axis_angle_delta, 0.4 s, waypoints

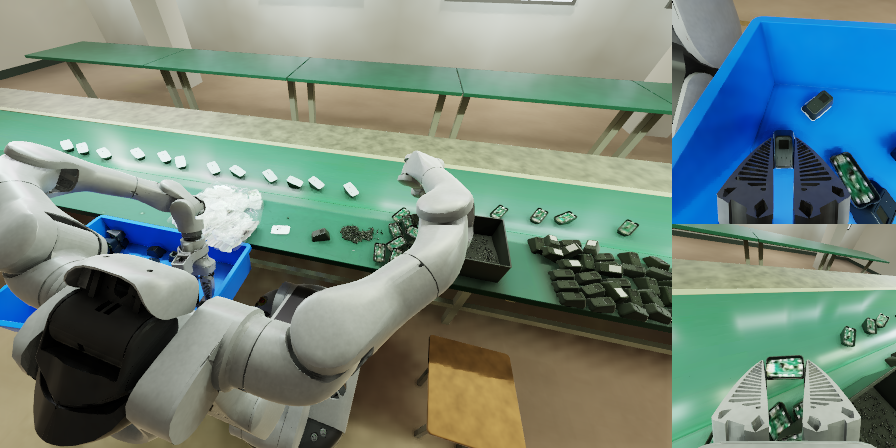R 803 -408 80, 61 -33 -72, -29 -94 19, 72. L 204 292 -85, -44 -12 -89, -27 96 0, 34. Camera -82 -273 751, 67 21 -71, 30 -95 1

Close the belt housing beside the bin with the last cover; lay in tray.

right position: 0.0 0.0 0.0; gripper: 6.3
left position: 0.1 0.1 -0.2; rotation: 0.87 0.14 -0.47 0.1; gripper: 4.9
